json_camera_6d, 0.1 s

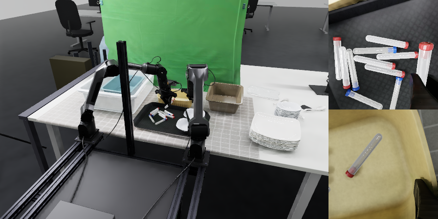R 183 -60 1532, 10 66 75, 89 28 -36, 8. L 24 -37 1392, 20 80 57, 79 20 -57, 10. Camera 774, 0 -87 -50
{"right": {"position": [0.183, -0.060, 1.532], "rotation": [0.445, -0.703, 0.555, 0.890, 0.276, -0.364], "gripper": 0.008}, "left": {"position": [0.024, -0.037, 1.392], "rotation": [0.574, -0.566, 0.591, 0.793, 0.205, -0.574], "gripper": 0.010}}

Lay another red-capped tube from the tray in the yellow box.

{"right": {"position": [0.183, -0.060, 1.532], "rotation": [0.446, -0.702, 0.555, 0.889, 0.276, -0.365], "gripper": 0.002}, "left": {"position": [0.017, -0.064, 1.429], "rotation": [0.666, -0.544, 0.510, 0.715, 0.273, -0.643], "gripper": 0.004}}
